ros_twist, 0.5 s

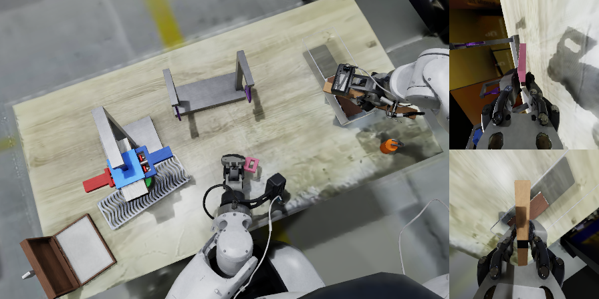R 422 -482 92, 37 12 -92, 73 -66 21, 25. L 397 -118 64, 83 -38 -41, -37 17 -91, 8. Camera 219 -15 908, 24 -11 -96, -40 -91 0

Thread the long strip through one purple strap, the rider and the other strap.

right_twist: {linear: {x: 0.000, y: -0.001, z: -0.007}, angular: {x: 0.00, y: 0.00, z: 0.00}}
right_gripper: {position: 0.000}
left_twist: {linear: {x: 0.000, y: 0.000, z: 0.000}, angular: {x: 0.00, y: 0.00, z: 0.00}}
left_gripper: {position: 0.000}
